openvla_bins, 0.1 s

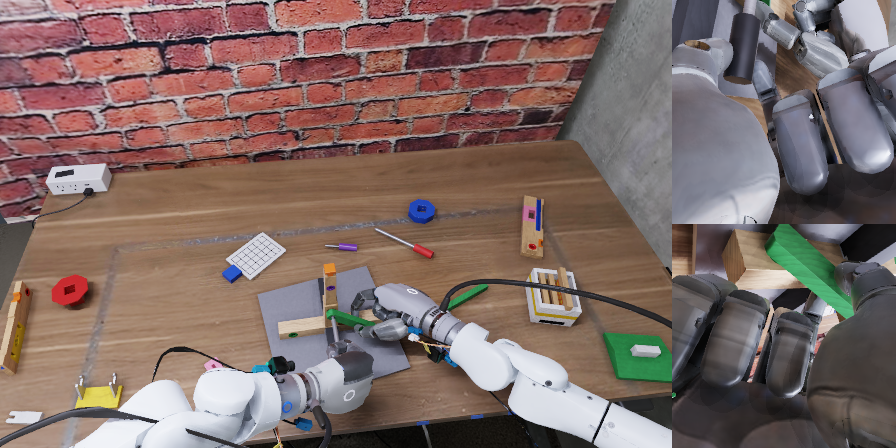R 38 194 915, -64 53 56, 7 76 -64, 9, tips -51 -157 226, -51 -172 227, -26 -147 132, -5 -150 127, 11 -158 120. L 8 240 814, -6 -32 95, 99 -13 2, 16, tips -69 156 214, -69 180 215, -34 149 119, -14 153 120, 4 157 115. Camera 873, 0 -65 -76

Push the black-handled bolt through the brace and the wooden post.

128 128 128 129 128 128 0 128 128 128 128 128 128 128 128 128 128 128 128 128 128 128 128 127 129 128 128 128 0 128 128 128 128 128 128 128 128 128 128 128 128 128 128 128
